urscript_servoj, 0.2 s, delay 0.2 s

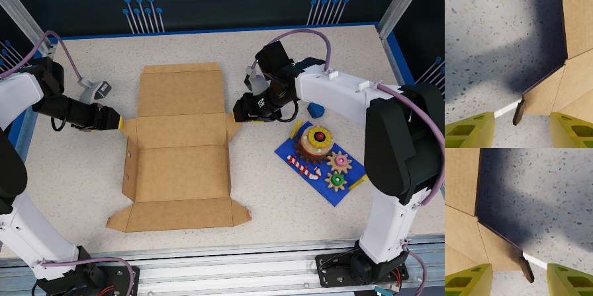R joints 21 116 84 -38 -23 16, 387 -70 51, 12 48 -87, 22 -87 -45, 40. L joints 14 116 82 -55 32 23, 386 290 52, 12 -52 -85, -24 -84 48, 41. Camera -1 6 696, 42 -1 -91, -5 -100 -1
servoj([0.3666, 2.0300, 1.4580, -0.6670, -0.4084, 0.2773]) # right
rq_move(145) # right
servoj([0.2515, 2.0222, 1.4369, -0.9659, 0.5608, 0.3937]) # left
rq_move(144) # left

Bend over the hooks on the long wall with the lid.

servoj([0.3666, 2.0301, 1.4581, -0.6661, -0.4079, 0.2785]) # right
rq_move(146) # right
servoj([0.2465, 2.0205, 1.4381, -0.9485, 0.5598, 0.3819]) # left
rq_move(146) # left
